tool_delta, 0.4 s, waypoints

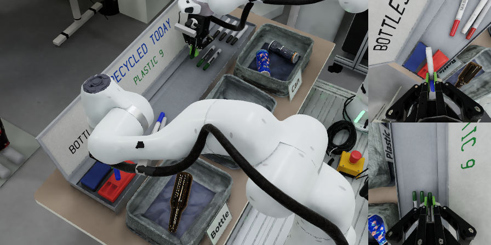R 51 1105 1176, -14 96 -23, -86 0 52, 15. L -193 1059 651, 0 100 -1, 97 1 24, 14. Camera 1199, 1 80 60, 100 -1 0

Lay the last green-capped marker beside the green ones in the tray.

R493501525500500500485 L500500500500500500486
